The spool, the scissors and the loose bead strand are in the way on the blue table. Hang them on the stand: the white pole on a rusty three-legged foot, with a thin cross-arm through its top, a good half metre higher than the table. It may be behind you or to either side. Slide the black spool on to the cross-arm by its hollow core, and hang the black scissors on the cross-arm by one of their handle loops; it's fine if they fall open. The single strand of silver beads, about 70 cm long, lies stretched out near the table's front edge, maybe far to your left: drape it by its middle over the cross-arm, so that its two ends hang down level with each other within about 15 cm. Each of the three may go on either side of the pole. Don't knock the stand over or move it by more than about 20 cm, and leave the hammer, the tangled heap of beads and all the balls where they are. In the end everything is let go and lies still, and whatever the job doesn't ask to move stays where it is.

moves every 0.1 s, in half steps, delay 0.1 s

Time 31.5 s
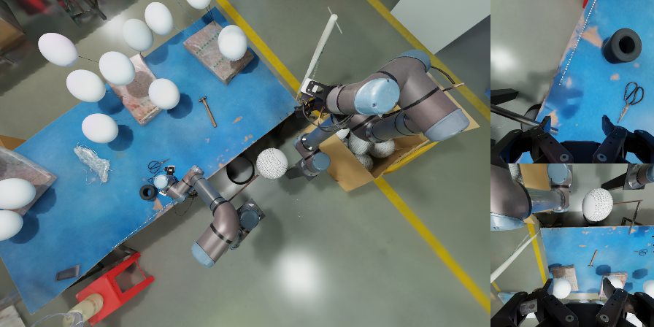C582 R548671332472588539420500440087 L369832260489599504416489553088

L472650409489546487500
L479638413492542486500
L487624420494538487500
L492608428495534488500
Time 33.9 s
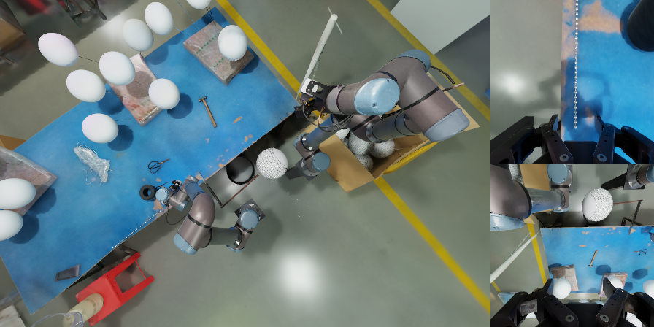C582 R548671332472588539420500440087 L364865241500600500437500577059

L498524499500500500466
L500522500500500500470
L500522500500500500472
L500522500500500500482
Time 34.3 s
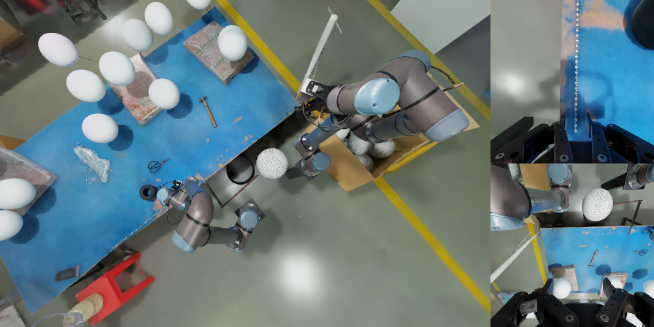C582 R548671332472588539420500440087 L364868241500600500437500577023

L500520500500500500495
L500520500
L500514500
L500510500
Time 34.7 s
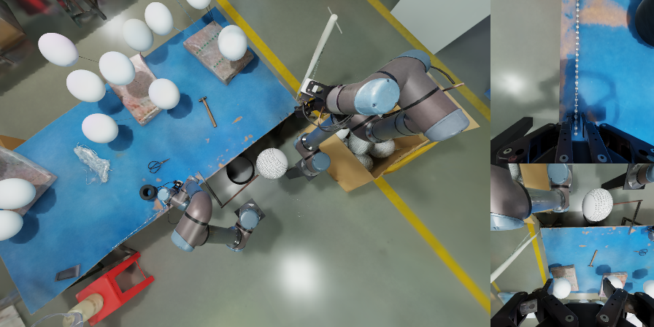C582 R548671332472588539420500440087 L364870241500600500437500577018

L500504500500500500483
L499502502500500500483
L499500502500500500483
hold
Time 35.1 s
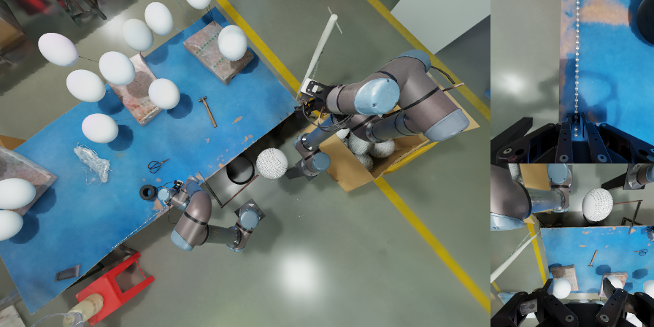C582 R548671332472588539420500440087 L364871241500600500437500577015

L500500500500500500488
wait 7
L500488500
L500476500
L500464500
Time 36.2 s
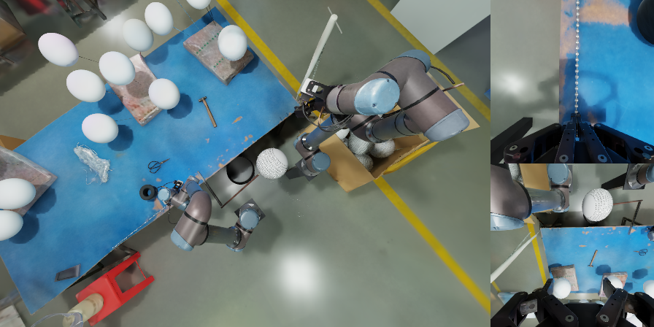C582 R548671332472588539420500440087 L364871241500600500437500577003

L499464502
L499472502
L497482501
L496488502
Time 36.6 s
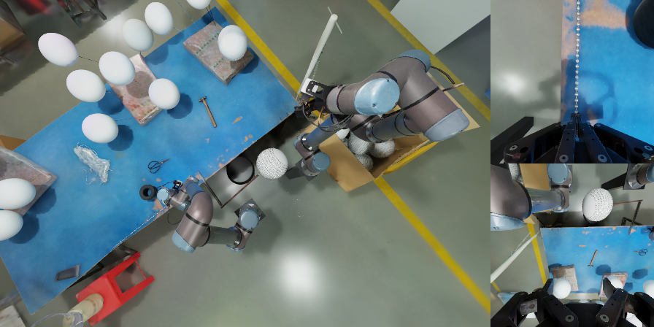C582 R548671332472588539420500440087 L365868241500600500437500577003

L496492502
L496494502
L497496501
hold
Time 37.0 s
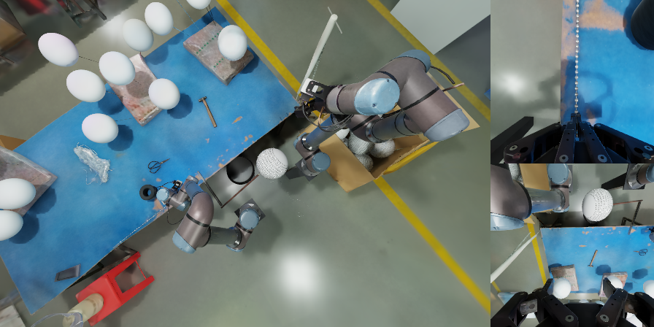C582 R548671332472588539420500440087 L364867241500600500437500577003

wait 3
L500502512
L501502545
L507502599500502500497
L517504663498504499497
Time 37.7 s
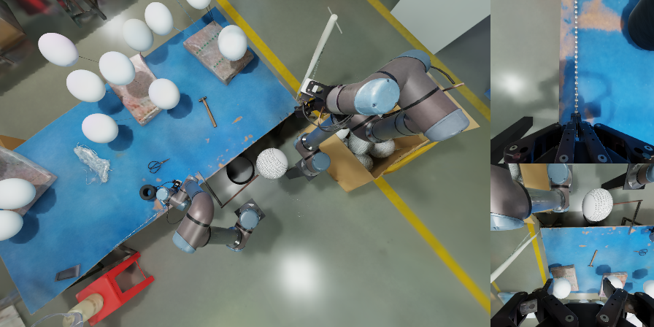C582 R548671332472588539420500440087 L364866243500600500437500577003

L534504729498506499497
L560504791498508499497
L555504741500506500497
L586504779500508500497
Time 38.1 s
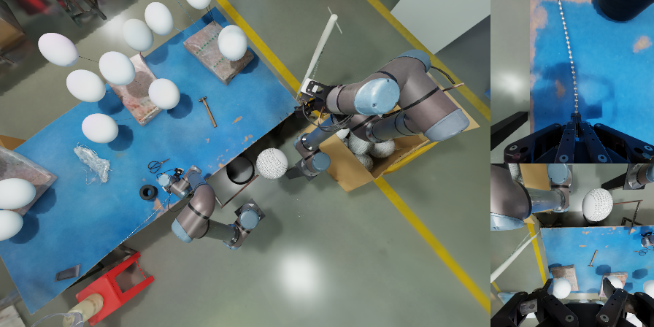C582 R548671332472588539420500440087 L367866267500600500438500579003

L572504705
L612504754500506500497
L592504694
L644504748498506499497
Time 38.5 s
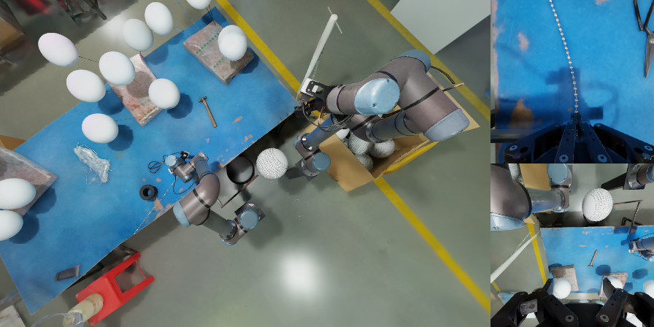C582 R548671332472588539420500440087 L376866296500600500440500580003

L618504690
L674504740498508499497
L641504683500506500497
L704504725500508500497
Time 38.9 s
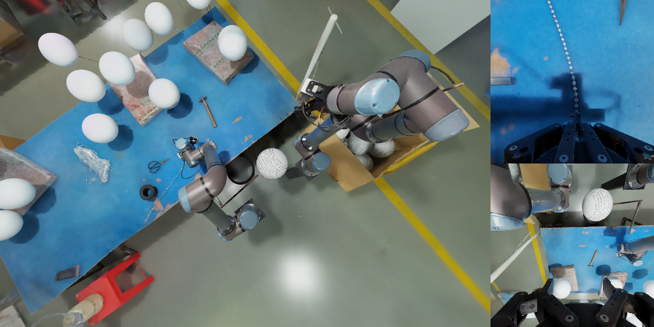C582 R548671332472588539420500440087 L394866326500600500443500582003

L662504670
L726504703500506500497
L679504652
L740504676498506499497
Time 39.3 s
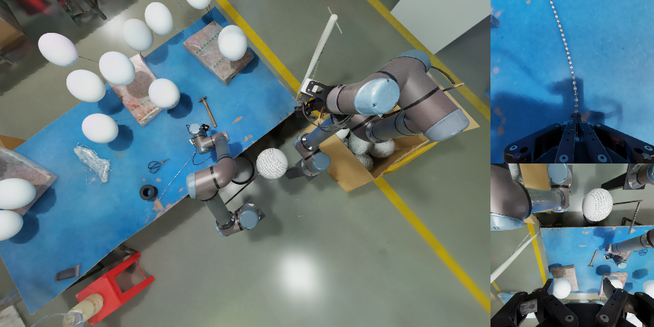C582 R548671332472588539420500440087 L413866347500600500445500583003

L686504629
L742504645498506499497
L687504604
L733504612500506500497
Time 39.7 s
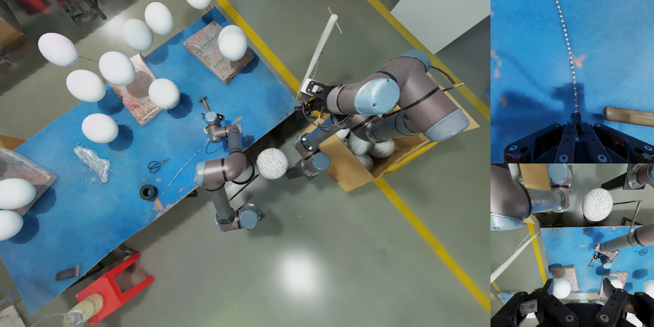C582 R548671332472588539420500440087 L442867367500600500447500585003

L759506609500506500497
L711506583
L716506574500506500497
L694504557
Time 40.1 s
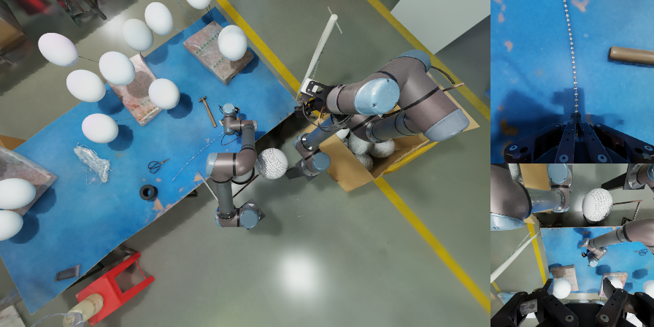C582 R548671332472588539420500440087 L469867379500600500449500586003

L661504542
L614504528
L571504514
L538504506
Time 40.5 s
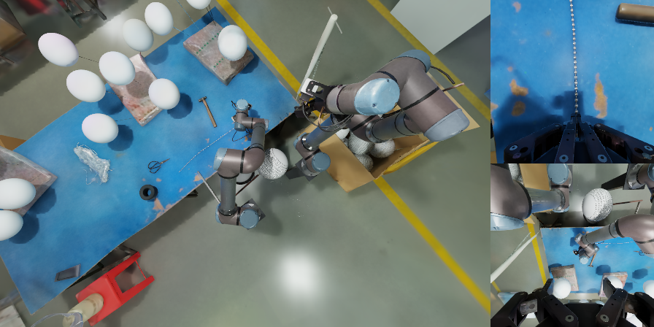C582 R548671332472588539420500440087 L485867384500600500450500587003

L518504501
L509504501
L504504500
L503504499
